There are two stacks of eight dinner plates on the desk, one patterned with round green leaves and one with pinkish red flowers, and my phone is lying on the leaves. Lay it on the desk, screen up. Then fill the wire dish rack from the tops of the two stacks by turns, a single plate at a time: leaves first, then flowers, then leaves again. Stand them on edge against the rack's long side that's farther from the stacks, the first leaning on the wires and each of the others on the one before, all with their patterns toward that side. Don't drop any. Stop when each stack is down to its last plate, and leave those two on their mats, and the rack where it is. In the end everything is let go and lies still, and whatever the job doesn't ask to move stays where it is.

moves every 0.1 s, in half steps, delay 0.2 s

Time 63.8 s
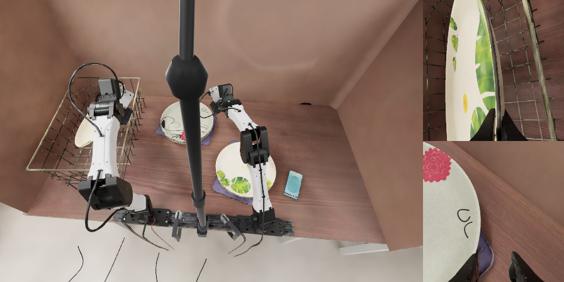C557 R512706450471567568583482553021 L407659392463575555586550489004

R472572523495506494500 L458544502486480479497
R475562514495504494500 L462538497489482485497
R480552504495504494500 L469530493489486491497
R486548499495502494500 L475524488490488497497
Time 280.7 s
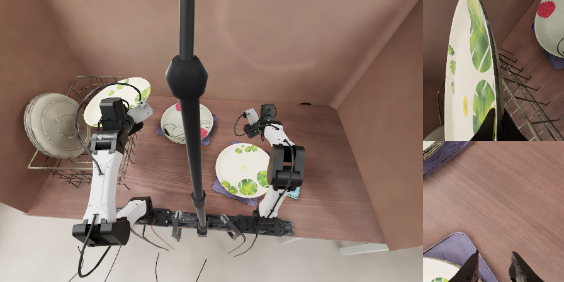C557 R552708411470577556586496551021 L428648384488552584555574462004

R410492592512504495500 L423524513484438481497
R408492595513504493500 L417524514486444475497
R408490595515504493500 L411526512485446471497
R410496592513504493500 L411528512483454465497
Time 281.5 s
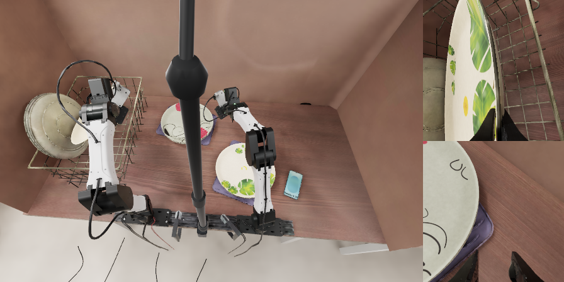C557 R518706443471571565583484554021 L407651390468571563586550488004

R458560546502506498500 L445536519488488451497
R469556533 L455534518490490455497
R472546527 L461532516490492461497
R478532522 L473530510491494467497
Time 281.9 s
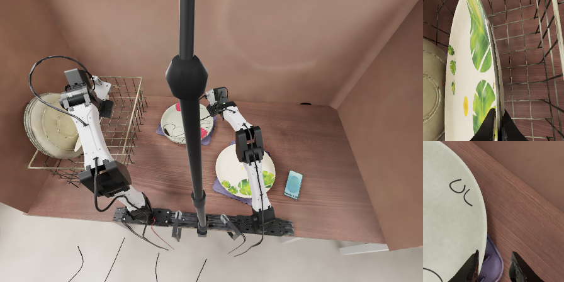C557 R509715452472570566582482554021 L395654392479581555596527496004

R480524518 L477528508492496473497
R487514509 L486528503492498481497
R492508505 L492526499493498487497
R494504503 L496528496493498489497
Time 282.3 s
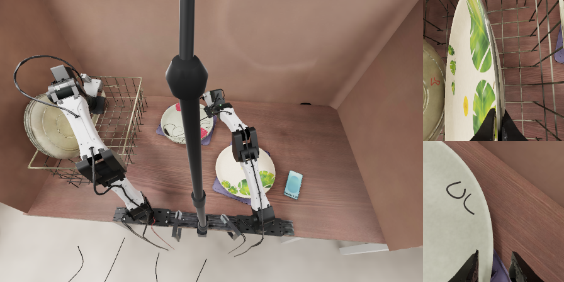C557 R506721456473570566583482553021 L391654395489584553599514498004

R496504502 L493528495491498491497
R496508500 L493528493491496491497
R496508500 L491528493491496493497
R496508500 L491526495491498493497
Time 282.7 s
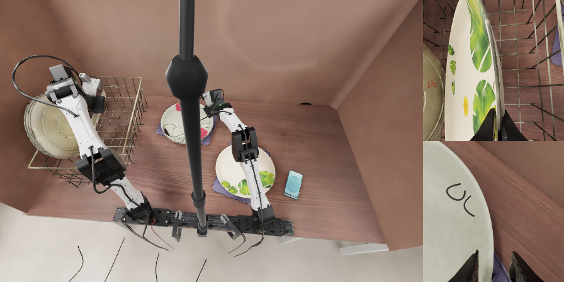C557 R505720456473569567583481553021 L391654395491584554599512498004

R496506500 L496522496493498495497
L500516498
R498496502 L502506498
R500494504 L502506498
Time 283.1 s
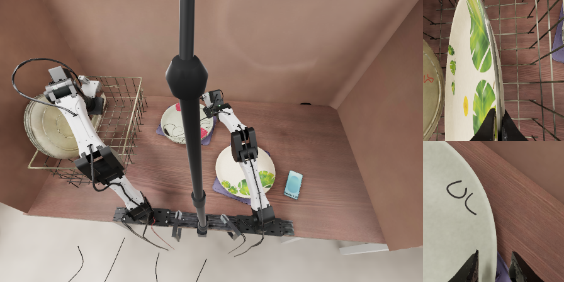C557 R505722456474570566583481552021 L390657395493586551600509499004

R500496502 L502506498
hold
hold
L500496500
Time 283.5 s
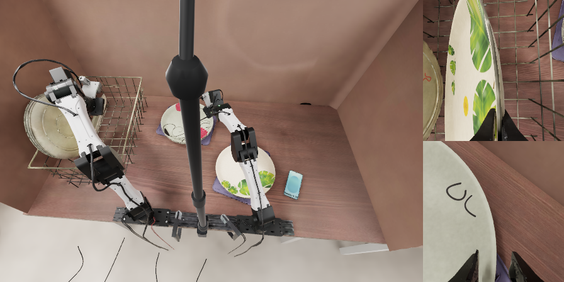C557 R505721456474569567583481552021 L390658394494586550600508499004

L500494500
L502494498
L502494498
L502494498
L490502499502500498497
L478510500
L472516503501500494497
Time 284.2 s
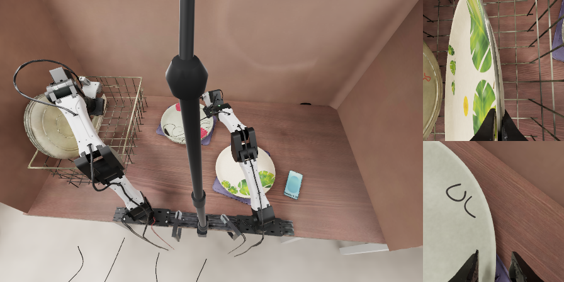C557 R505721456474569567584481552021 L390658394494586550600508499004

L472524503499502492497
L478528506497506492497
L481534510497508492497
L489528511497508494497
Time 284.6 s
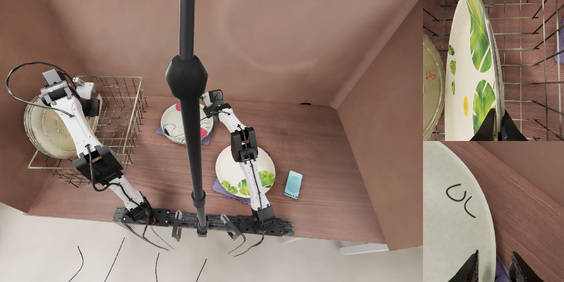C557 R505721456474569567584481552021 L386658393494585552600506502004

L495522510498506496497
L493520509496506496514
L487520509496506496511
L471512509495506510517
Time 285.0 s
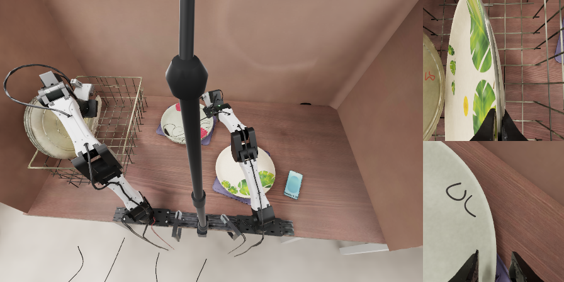C557 R505722456474570567583481552021 L384660394496585552600504502005

L455504508492506525509
L442500507489508537514
L430500506486506543510
L426506505482506546515
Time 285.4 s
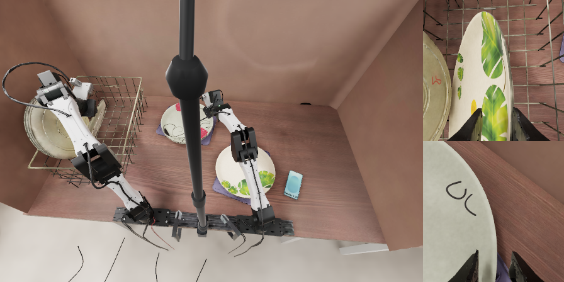C557 R505722456474570567583481552021 L382658394492584554600510499026

L422508505480506548511
L420514503478504548515
L416518502476504548510
L416522502474504547514
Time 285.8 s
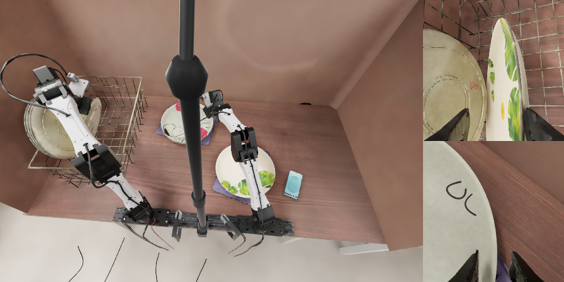C557 R505722456474570567583481552021 L373654396475580555595532495045

L415530498472502545510
L417536495470502543515
L417542493470500541511
L423536491469500539515
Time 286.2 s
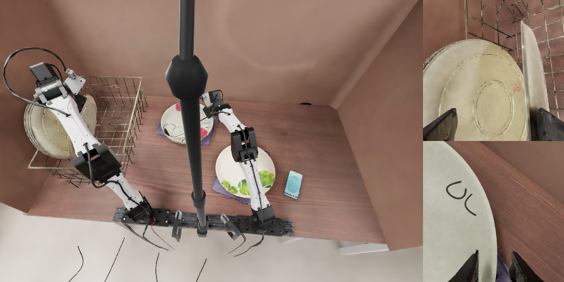C557 R505722456474570567583481552021 L362649398456571555582556493064

L427532491469500537510
L433526490471500537513
L435526492473498535509
L455534488476498520500
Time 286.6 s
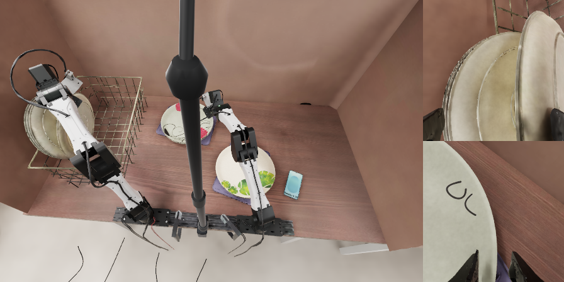C557 R505722456474570567583481552021 L352647400442562553567573489083

L461532487478498520500
L461530491480498522500
L471530489481498516500
L474524484481498516500
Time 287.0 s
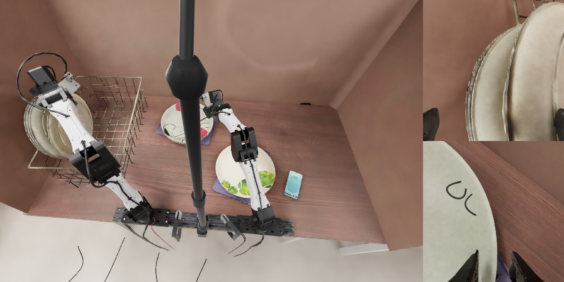C557 R505722456474570567583481552021 L345647400433554551555582485089

L475516486485498515500
L476514484485496515500
L478510484487496513500
L478510484487496515500
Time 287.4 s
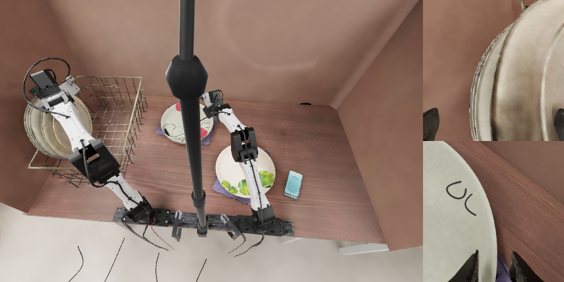C557 R505722456474570567583481552021 L341649401429550550548586481089

L482508484489496511500
L484512483489496509500
L485510485491496509500
L489512485491496507500
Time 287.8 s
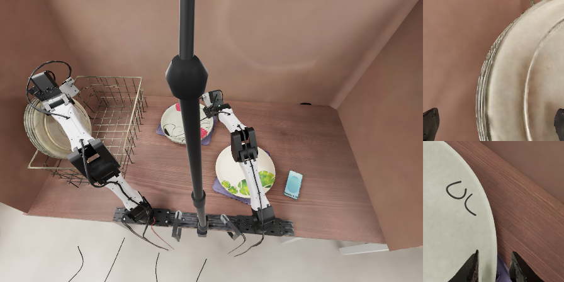C557 R505722456474570567583481552021 L338649401426546549541589479089

L493512485490496503500
L495510484492496503500
L497506484494496503500
L497508484494496501500
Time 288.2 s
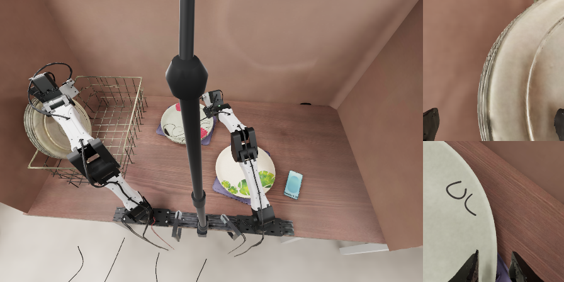C557 R505722456474570567583481552021 L337650401425545549539589477089

L497508486494496501500
L497508488494496501500
L499508492496496500500
L499506494
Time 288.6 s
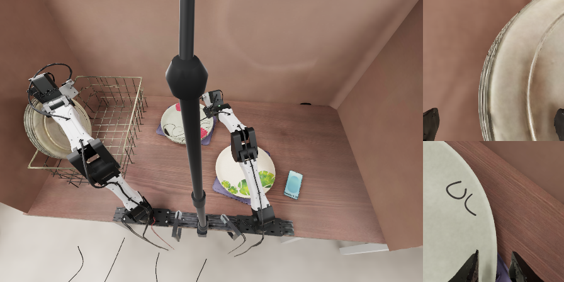C557 R505722456474570567583481552021 L337650400424544548538590477089

L500504498
hold
hold
hold
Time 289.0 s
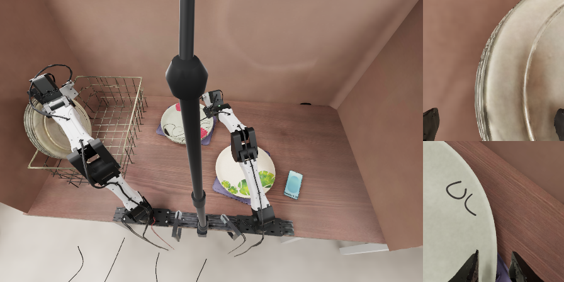C557 R505722456474570567583481552021 L336651399424545546538589476089

R500510502 L517498490
R500524502 L532496481
R500532500 L570490474500508500500
R502536498 L598486469500516500500
R502536498 L619488487500532500500
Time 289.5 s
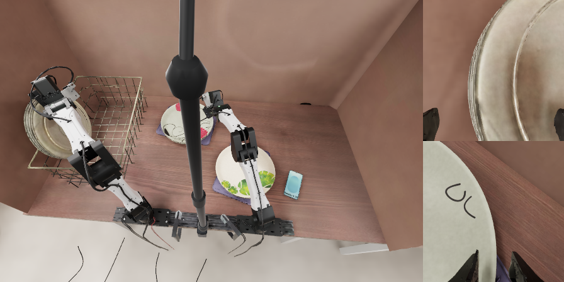C557 R505722456474569568584481552021 L339652396424546545539589475089

R502536498 L625494505500546498500
R502536496 L626506519497556494500
R500532496 L629516529495562492500
R491528493 L633516532495566494500
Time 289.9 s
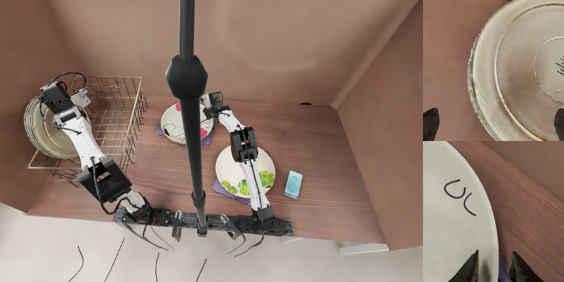C557 R505725456474568568584481551021 L356648389429545554534589471089

R483532489 L635514532495568494500
R476534482 L637512530495568494500
R468530479494500503500 L639512528495568494500
R466522477489500511500 L641512525495568494500
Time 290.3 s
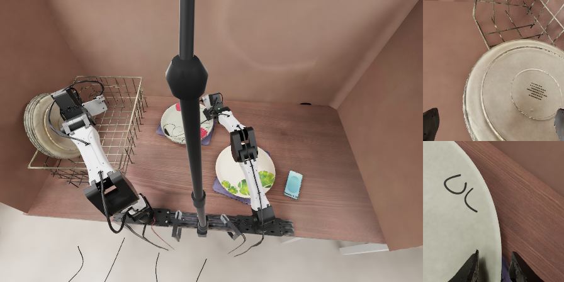C557 R504726456474568568583481552021 L375649389448548570527587460089

R461522471484500520500 L641514523497566494500
R453522468475498532500 L642520521497566494500
R447520465470494543500 L646528517495566492500
R440518463468492545500 L652542512495566492493
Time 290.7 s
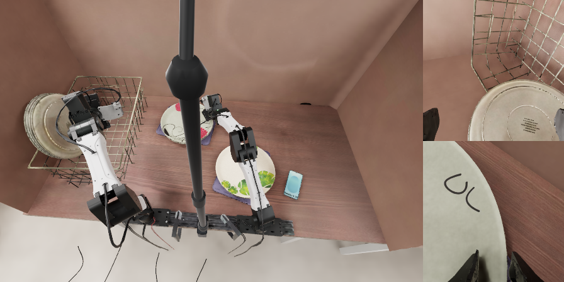C557 R503727455474568568586484549021 L395650390471551581514586451089

R441518465470492545500 L656552510495566492493
R441514467479492534500 L655574504495562492487
R441514469486494523500 L653586500497558492491
R443518467489494513500 L640608495497548492484
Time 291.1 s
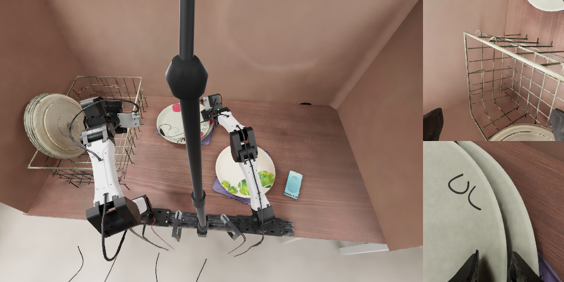C557 R499728452462570561587505549021 L417657390498554584500584446081

R438518463491492509500 L628620491495540494488
R434514460491492507500 L615632486493532495481
R434512458493492507500 L605638485493524493487
R449512464492494505500 L581640489491516493487
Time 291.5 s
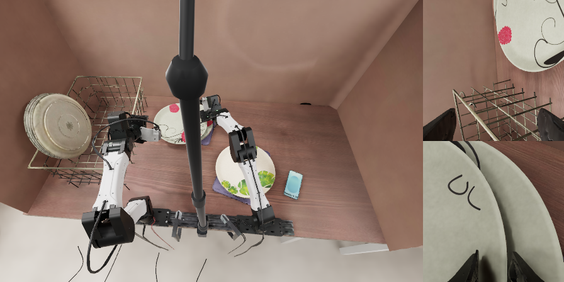C557 R494728450459569559587511549021 L439674389520553582487585449060

R465512473492496503500 L562642492489510493492
R489502487494496503521 L534632501490506495495
R506492497494496503521 L518630502486502495500
R504474500496496502512 L506612503488502497500
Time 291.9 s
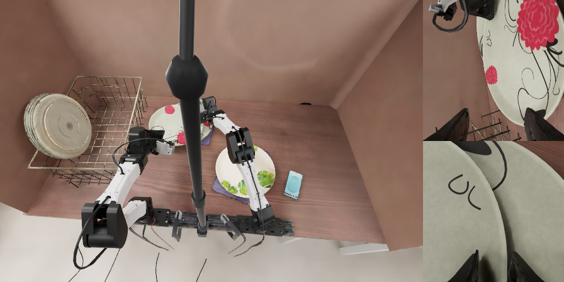C557 R489729447457569558586512550027 L451695388529551581483586452043

R496452504 L504596504488502497500
R518430500504498504500 L504576502490502497500
R540414494509498505500 L502562500490502497500
R567406482509498505500 L502542498492502497500
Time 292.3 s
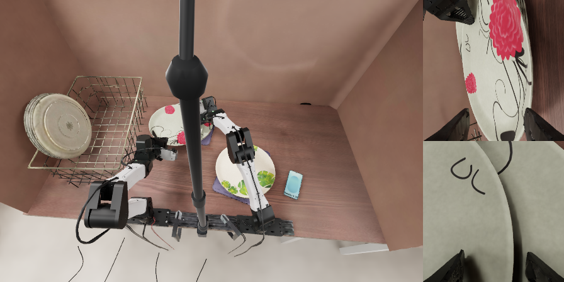C557 R490729444457573553585514550044 L452710389530552580482585451043

R582410477509498505500 L504530498492502497500
R595432465506498503491 L506520497494504497500
R600454455502496502491 L506518497494504497500
R606468448500494502489 L508518497496504496500
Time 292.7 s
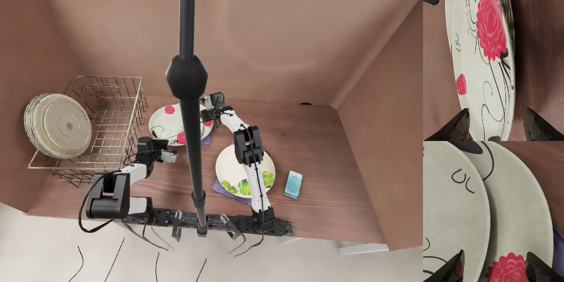C557 R500717441456571556586514549042 L451715389529554579483584449043

R606470450502494502493 L508518497496504496500
R606468450504492504489 L508514497494504497500
R604464448504492504492 L508508497496504496500
R563472466504490504500 L504502500
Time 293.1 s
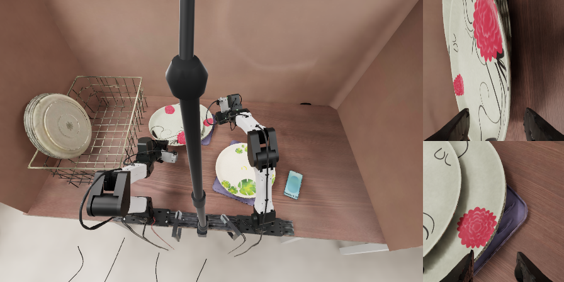C557 R520713432457572555587515548027 L451716389529555578483584448043

R525480484504490502500
R497494490502490502500
R489502489498492502500
R489502491498494502500
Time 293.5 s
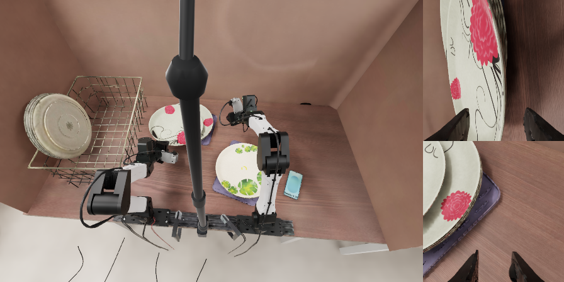C557 R532708428457570557587514548021 L452717389531555577483583447043

R491498495
R491498495 L500496504
R494498497 L500496504
R496498498 L500496504
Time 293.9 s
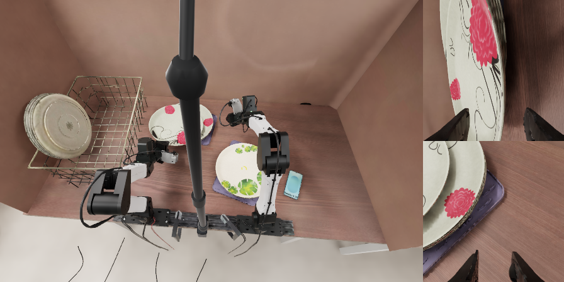C557 R531709427455570556585515550021 L452717388532555577483583447043

L500494504
L500494504
L500494504
L500494504
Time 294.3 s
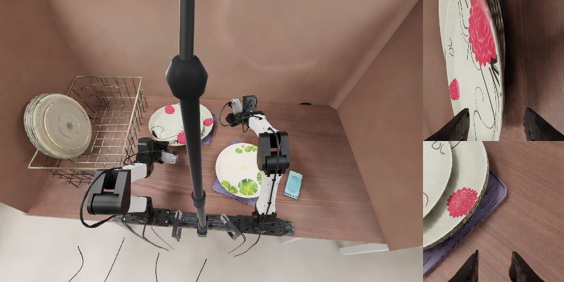C557 R531709427454570555585515551021 L452718388532556577483583447043

L500496504
L500496502
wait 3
L502508518
L507518534
L508528545
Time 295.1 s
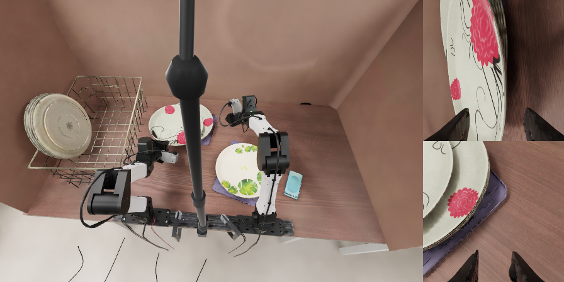C557 R531708427454570555585515551021 L452717389532555577483583447043

L512532545
L514530545
L514530545
L511522529
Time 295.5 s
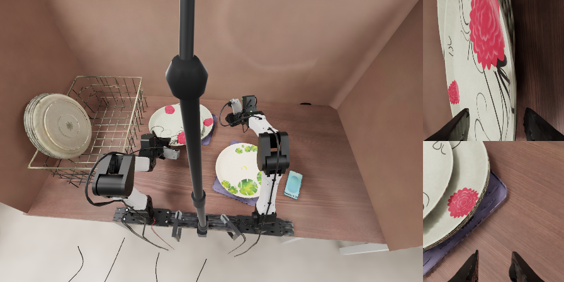C557 R531708427454570555585515551021 L453721397531555577484583447043

L507512511
L504494500502500502460
L504482496502500502460
L504480496502500502482
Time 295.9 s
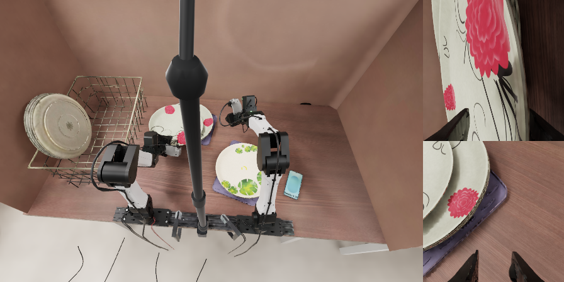C557 R531708427454570555585515551021 L454724401531556577484583447030

L504484496
L504452500
L504418500
L504390502508500501496
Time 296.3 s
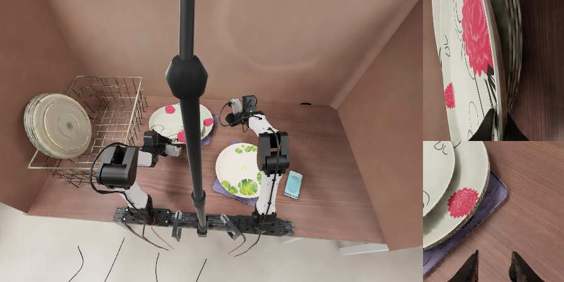C557 R531708427454570555585515551021 L454723401531557576484582445005

L505372512514502501496
L506390520520502500496
L508416523524502500496
L508442519520504500496
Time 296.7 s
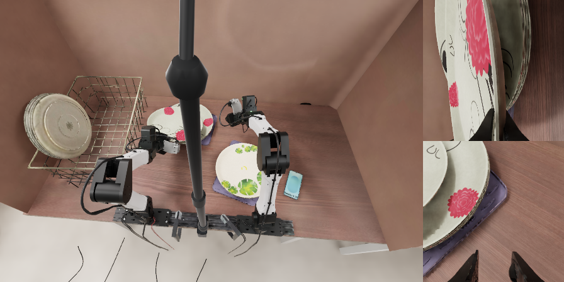C557 R531708427454570555585515551021 L453713398530562572484578440005

L509458513514504501496
L509458513514504501496
L509456515516504501496
L507458513514502501496
L505466512512502501496
